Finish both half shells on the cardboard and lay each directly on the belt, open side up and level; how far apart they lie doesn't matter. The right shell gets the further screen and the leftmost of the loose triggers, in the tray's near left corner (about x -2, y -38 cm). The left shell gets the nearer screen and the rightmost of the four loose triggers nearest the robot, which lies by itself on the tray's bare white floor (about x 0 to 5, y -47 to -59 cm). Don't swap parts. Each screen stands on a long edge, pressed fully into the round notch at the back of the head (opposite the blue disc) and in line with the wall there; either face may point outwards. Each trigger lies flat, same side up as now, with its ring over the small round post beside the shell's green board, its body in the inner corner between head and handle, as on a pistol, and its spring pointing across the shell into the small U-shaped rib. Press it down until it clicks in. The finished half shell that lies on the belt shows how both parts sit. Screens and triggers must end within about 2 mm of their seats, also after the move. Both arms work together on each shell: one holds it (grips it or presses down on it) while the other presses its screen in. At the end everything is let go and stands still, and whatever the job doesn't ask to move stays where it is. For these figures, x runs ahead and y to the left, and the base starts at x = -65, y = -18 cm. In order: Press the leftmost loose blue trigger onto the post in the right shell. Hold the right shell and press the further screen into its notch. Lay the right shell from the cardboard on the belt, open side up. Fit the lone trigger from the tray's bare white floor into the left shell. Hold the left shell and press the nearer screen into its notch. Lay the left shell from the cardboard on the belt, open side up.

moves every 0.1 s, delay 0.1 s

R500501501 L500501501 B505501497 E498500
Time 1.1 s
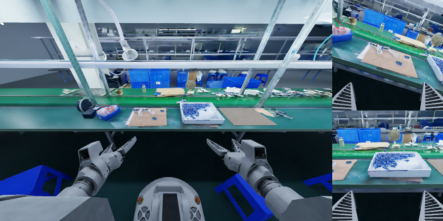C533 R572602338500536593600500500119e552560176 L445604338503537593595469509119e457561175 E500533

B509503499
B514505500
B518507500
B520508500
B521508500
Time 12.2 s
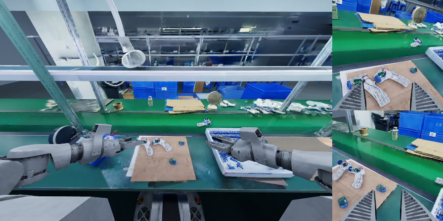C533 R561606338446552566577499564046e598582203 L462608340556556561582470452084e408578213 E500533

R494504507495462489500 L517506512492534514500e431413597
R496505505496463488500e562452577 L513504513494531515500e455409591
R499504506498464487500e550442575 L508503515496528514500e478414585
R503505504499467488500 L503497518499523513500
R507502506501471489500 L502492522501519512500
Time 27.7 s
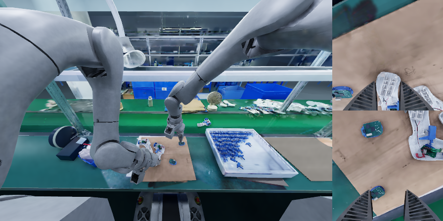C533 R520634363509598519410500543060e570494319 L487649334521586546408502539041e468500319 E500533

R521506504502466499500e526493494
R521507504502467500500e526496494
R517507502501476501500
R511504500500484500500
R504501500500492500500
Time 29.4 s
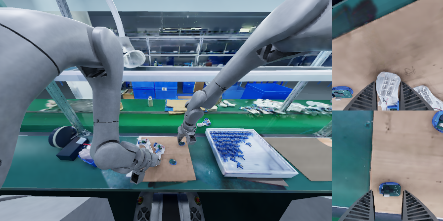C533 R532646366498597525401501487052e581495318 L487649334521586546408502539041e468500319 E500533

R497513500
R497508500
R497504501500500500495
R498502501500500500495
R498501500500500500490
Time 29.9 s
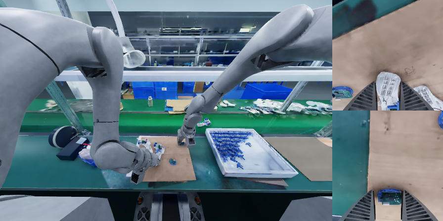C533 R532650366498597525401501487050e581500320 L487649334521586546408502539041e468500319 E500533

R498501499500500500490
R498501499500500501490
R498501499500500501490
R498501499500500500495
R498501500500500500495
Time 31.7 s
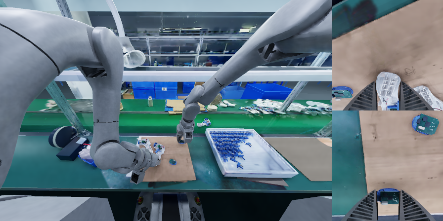C533 R529641363499599516400498507040e583496318 L487649334521586546408502539041e468500319 E500533

R488493491485530508500e517524502
R489496490485530510500
R488496491486530511500
R488497492487529512500
R489497494487528513500
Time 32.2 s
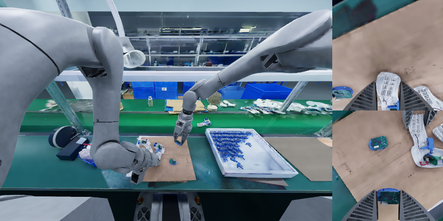C533 R522637358484599493418491557040e591506318 L486649334521586546408502539041e468500319 E500533

R489497494488528515500
R489497494489528516500
R488498492489528519500e543529477
R487499492490528521500e545534471
R489501491491527522500
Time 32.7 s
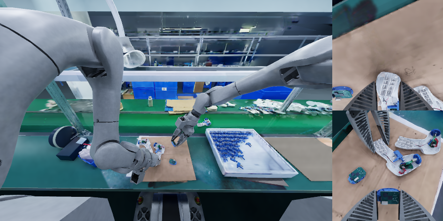C533 R514635354452587489458488590040e607516311 L486649334521586546408502539041e468500319 E500533

R488501491492526523500
R487501491494524524500
R488504490495523525500
R487504491497522526500e522547459
R488506490498522526500e514550461
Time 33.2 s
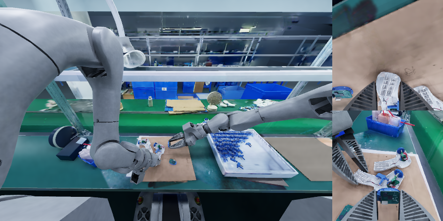C533 R507634353422562507500488599040e622532296 L486649334521586546408502539041e468500319 E500533

R489510489499518524500
R489514489499515521500
R488518493499509512500
R486522494499503505500
R488515500
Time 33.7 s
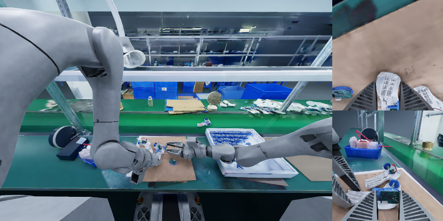C533 R501639351410530532532495595040e623554285 L486649334521586546408502539041e468500319 E500533

R492511501
R496504502
R499500502
R500499502
R500499502
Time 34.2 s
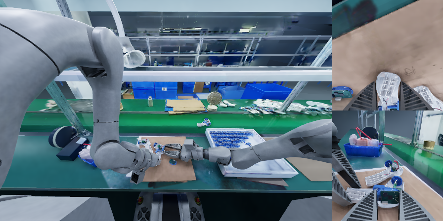C533 R498643350410530532532495595040e620558286 L486649334521586546408502539041e468500319 E500533

R500498502
R500498502
R500498502
R500498502
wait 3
R500500500
hold
R500502500
R500504500
R500507500
R500509499
R500507498
R499507497
R500508498
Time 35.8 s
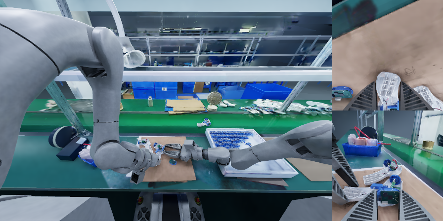C533 R498645352410529533533495594040e619560287 L486649334521586546408502539041e468500319 E500533

R500509498
R501509498
R502510497
R503510497
R503510497
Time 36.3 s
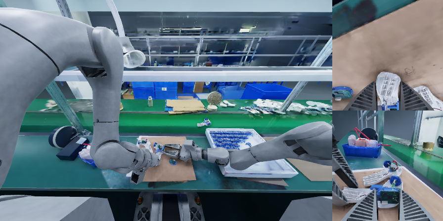C533 R497645352410528533532495594040e618561287 L486649334521586546408502539041e468500319 E500533

R503509497
R503509496
R503509496
R502509496
R502509496
R502509496
R503508496
R503506496
R502504497
R502503497
R502503497
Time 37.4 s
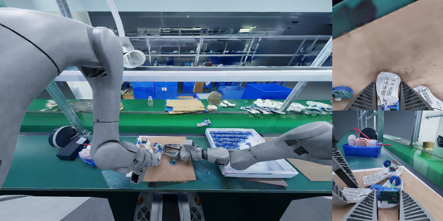C533 R497645352410528533533495594040e618561287 L486649334521586546408502539041e468500319 E500533

R502504497
R502505497
R502505497
R501503498
R501503498
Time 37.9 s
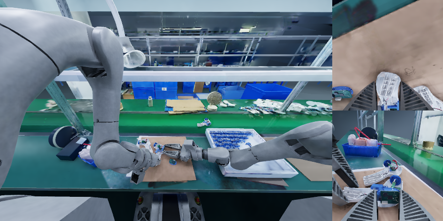C533 R498645351410529532533495594040e619560287 L486649334521586546408502539041e468500319 E500533

R501502499
hold
hold
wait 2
R501499500
R501497500499500500500
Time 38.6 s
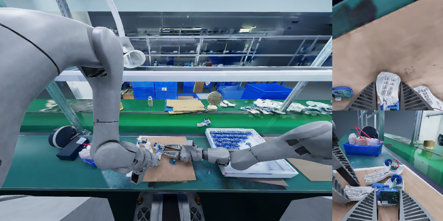C533 R498645351410529532532495595040e619560287 L486649334521586546408502539041e468500319 E500533

R501497500
R501497500499500499500
R500501499
R500503500
R501503500
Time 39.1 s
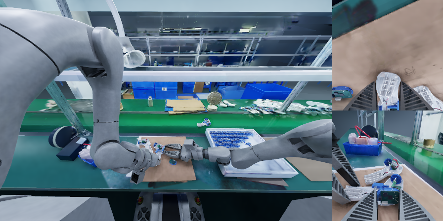C533 R499645351410531532532496595040e620558287 L486649334521586546408502539041e468500319 E500533

R501505500
R500508500
R500508499500500499500
R501509498501499499500
R502510498
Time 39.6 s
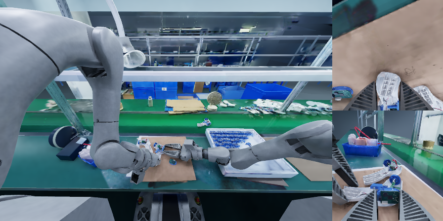C533 R498645352410529532532495595040e619560287 L486649334521586546408502539041e468500319 E500533

R502510497
R502509495
R502509496
R502509496
R502509496
R502509496
R502509496
R502509496
R502507496
R502505496
R502503496
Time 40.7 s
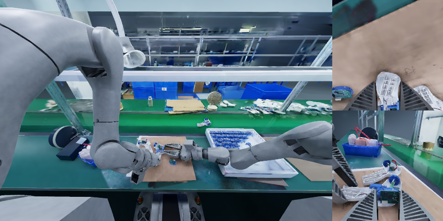C533 R498645352410528532532494595040e618560287 L486649334521586546408502539041e468500319 E500533

R502501497
R501502497
R501502498
R500502498
R500502498
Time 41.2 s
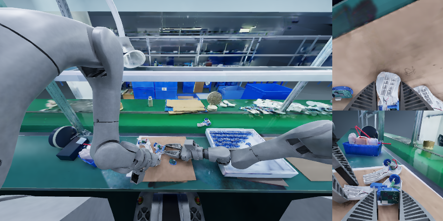C533 R499645352410530532532494595040e619559287 L486649334521586546408502539041e468500319 E500533

R500502497
R500502497
R500502498
R500502499
R500502499
R499501498
R498500498
R498499497
R498499497499501500500
R498502498
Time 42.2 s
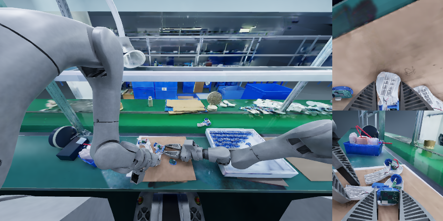C533 R498645351410530532532494595040e619559287 L486649334521586546408502539041e468500319 E500533

R498504498
R499504499
R499506499
R497507501501499500500
R496504501
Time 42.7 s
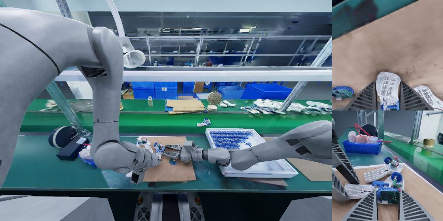C533 R498646351410530532532495594040e619560287 L487649334521586546408502539041e468500319 E500533

R497504501
R500505499
R500505499
R500504499
R500504499
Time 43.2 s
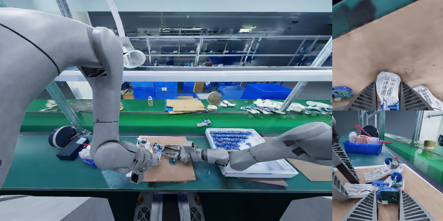C533 R497647351410529532532494595040e618561287 L486649334521586546408502538041e468500319 E500533

R500504499
R500504499
R500504499
R500504499
R500504499
R500504499499500499514
R500504499499500499514
R500504499499500499510
R499504496
R499504496
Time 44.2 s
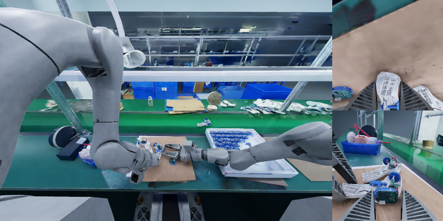C533 R498647352410529533533494594050e618561287 L486649334521586546408502538041e468500319 E500533

R499504496
R499504495
R499504496
R501502495
R504500494
R511495491
R517490492 L500499500
R523484496499502497496 L500493501
R528482498497503494500 L499486501e491484497
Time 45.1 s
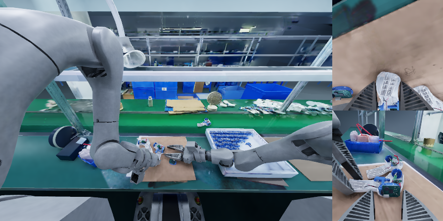C533 R503646348411532532532495595051e622557283 L486649334521586546408502539041e468498319 E500533

R538479504494507487500 L498481514500498500500e483470494
R546479508491510482500e529454457 L498478528500496500500
R549475513490512481500e522463450 L499480550501494501500
R552477512489513481500 L500483565501493501500
R554479509488514481500 L500487571501492500500
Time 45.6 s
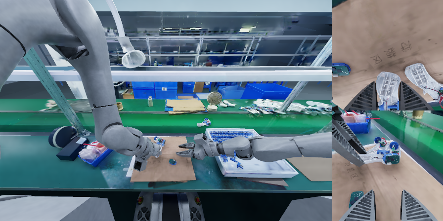C533 R524641347429561535544500590048e634539268 L488641346520586546406503535041e461486316 E500533

R556479507488514481500 L500490571501492500500
R560479506488515482500 L500495569501492501500
R566474513488516481500 L500498568500492501500
R567473514488517483500 L501504565499493500500e493519511
R565482505487516485500 L501507565500493500500e494527514
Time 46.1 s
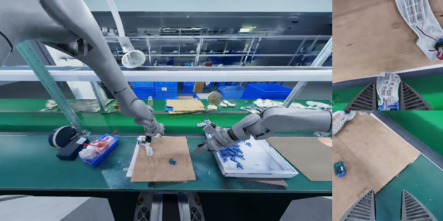C533 R554635346462587530568505573048e635529262 L490637381514586549403502523041e457484315 E500533

R564489500487517487500 L498513564500492500500
R564491500488517488500 L499516562499492501500
R564494498489518490500 L501522548499494501500
R564495498490519492500 L502526535499495500500e509542511
R564496496490521493500 L501531515498497500500e503536508
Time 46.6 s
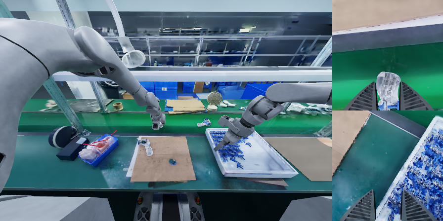C533 R587632343488598515588504547048e635521269 L491642411508585552401502512041e460500321 E500533

R564497495491522494500e499485506 L497532503
R564500493492522495500e499488503 L496526496
R563496498494521495500 L499518497
R548499497496517497500 L499509499500500500518
R534501496497512498500 L499504500500500500518
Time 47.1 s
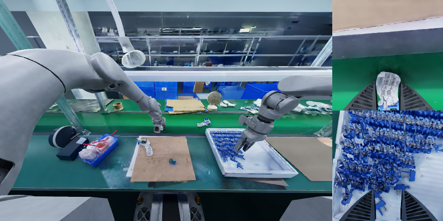C533 R617631339500600502599500512048e634517271 L491653413507586550401503510043e461511323 E500533

R515501498498506499500 L499502500500499500513
R505500500 L499502500
L499499500
L499497500
L499486500
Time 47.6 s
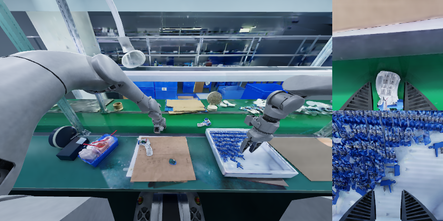C533 R624631338501600499600499504048e634516271 L491654413507586550401502510057e461511323 E500533

L499475500
Re500494501 L497466494500498500528
Re500493501 L495464487500497500528
R499497506 L490466467501493500516e475460491
R498499503 L484470449501489500500e469459488
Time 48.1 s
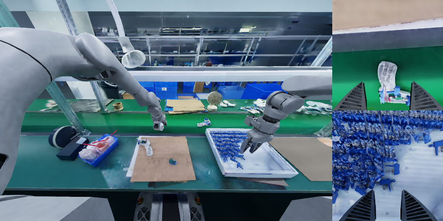C533 R624632337502600499600499504048e634515272 L489641408505586550400502507083e457499321 E500533

L481478435500488499500
L480482432500487499500
L480489430500486500500
L479494430500486500500
L480501429500487500500
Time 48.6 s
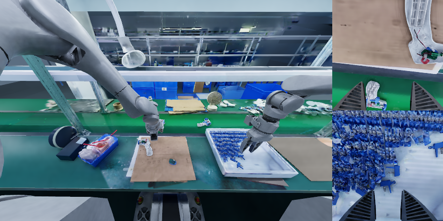C533 R624631338501600499600499504048e634515272 L480633376495586551401502486084e447486316 E500533

L480507430500487500500e498517508
L484510444500490500500e501522510
L489510458499493500500
L495506479499497500500
L498503491
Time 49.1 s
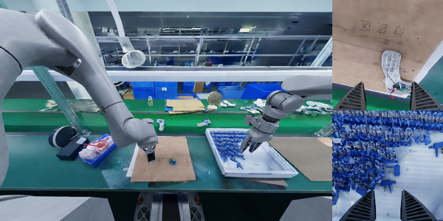C533 R624632338501600499600499504048e634515272 L473635351487585550405503470084e447492319 E500533

L498501497
L498501498
L498501498
L498501498
L498501499
L498501499
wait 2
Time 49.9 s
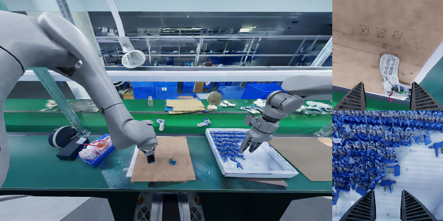C533 R624632338501600499600499504048e634515272 L473636349487586550405503469084e447493319 E500533

hold
R501501500500500500495 L500501500500499500495
R501503501500500500495 L500501500500499500495
R502507501500500500495 L500503500500500500490
R502511501 L500504501500500500490
R502515501 L501509501500500500490
R502517502 L501513501500500500490
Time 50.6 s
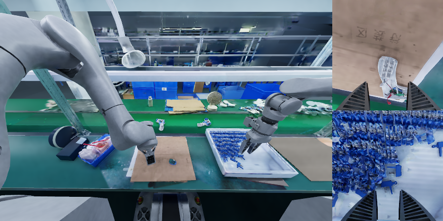C533 R623635338501600499600500504041e634515272 L472638349486586549405502468068e447494320 E500533

R502519501 L501520501501500500490
R502519501 L502524501501500500490
R502518500 L502523500500500500490
R500500500 L500500500 B500500500
R500500500 L500500500500500500505 B500500500
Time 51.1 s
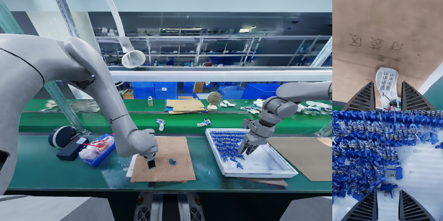C533 R623638339501600499600499504040e634516274 L472646349485586549405502468048e450502322 E500533

R500498499 L501502501500500500507
R500497499 L501504500
R501498499
R501500498
R501500498
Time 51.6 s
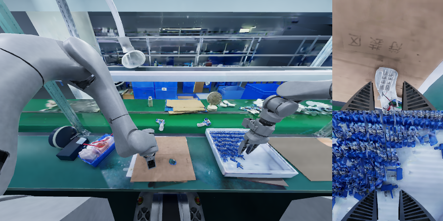C533 R623637339501600500600499504040e634516273 L472646349485586549405502468052e450502322 E500533

R501500498
R502501497500498500495 L502501501500500500495
R502501497500496500495 L502502501500500500495
R502501496500494501490 L502503501
R503501495500493501490 L501504501
R502501495500494501490 L502505501
R502501495500494500490 L502505500500501499500
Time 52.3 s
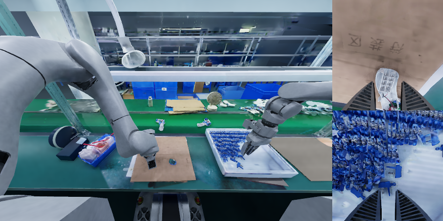C533 R624638337500600500599500513025e634517271 L472647349485586549405502467047e451504323 E500533

R502501495500493500490 L502505500
R502501496500493500492 L501505500
R501503497500495501500 L502504500
R501504498500496501500 L502503501
R501504498 L502502501
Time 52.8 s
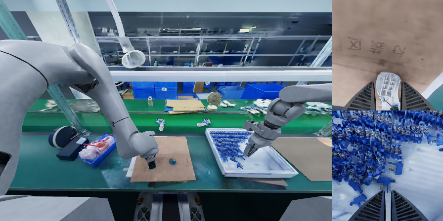C533 R626639335500600500597500523010e635518269 L473649349486586549405502468047e451505323 E500533

R500505500
R500506502
R500507501
R501505501
R501504501 Le495504501
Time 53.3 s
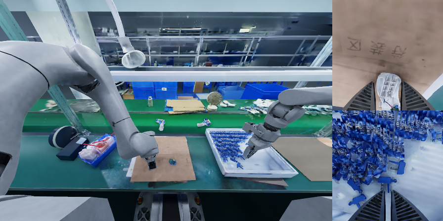C533 R625641334499600500597501525010e635519269 L473650349486586549405502468047e451506323 E500533

R501505502 Le495504501
R501506502 L498501499
R502504502
R501504503
R501505504
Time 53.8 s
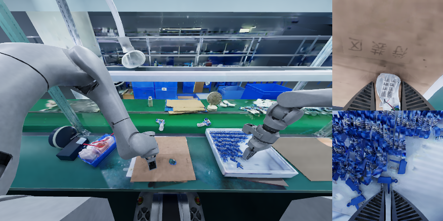C533 R625643334499600499597501525010e635519269 L473650349486586549405503468047e450507323 E500533

R501506503
R501504503
R501503503
R501502504
R500501503
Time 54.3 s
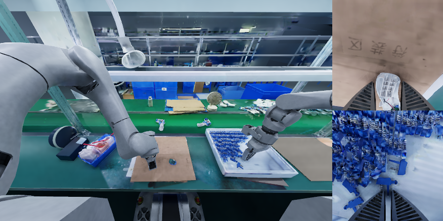C533 R626646334500600499597501525010e635520270 L473650350486586549405503468047e450507323 E500533

R500500503
R500500503
R500500503
R500500503
R500500503
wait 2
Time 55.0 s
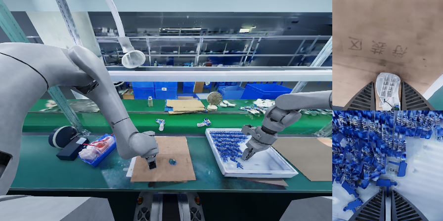C533 R626646335500600500597500525010e634520270 L473650350486586549405503468047e450507323 E500533

R500500500500500500495 L500500500500500500495
R500500500500500500495 L500500500500500500495
R500500500500500500495 L500500500500500500490
L500500500500500500490
L500500500500500500490
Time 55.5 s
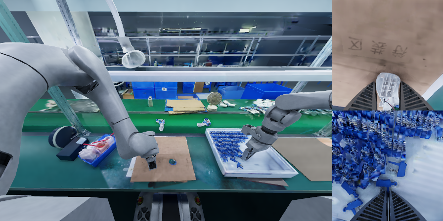C533 R626646335500600500597500525002e634520270 L473650350486586549405503468042e450507323 E500533

L500500500500500500495
R500500500500500500505 L500500500500500500495
L500500500500500500495
L500500500500500500505
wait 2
R501500499 L500496500
R503499497 L500492500
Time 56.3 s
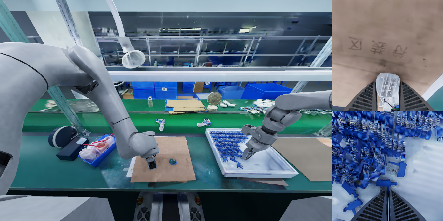C533 R626646335500600500597500525002e635520270 L473649350486586549405503468041e449506323 E500533

R506498493 L496485500500504500500
R507498490 L493481500500509500500
R505489493 L486481500501520500500
R503480495 L482482499501529500500
R499472498 L484485497500526500500
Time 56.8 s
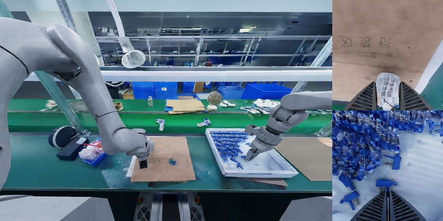C533 R629643332500600500597500525002e635521266 L469643349496586551401503488041e443497320 E500533

R496467500500499500500 L491486499500522500500
R479472502500496500500 L496491497501518500500
R463479503500493500500 L492495496501513499500e364527448
R449487504500489499500 L494499488501515499500e374537436
R442493502499488499500 L498500482501519500500e399540429
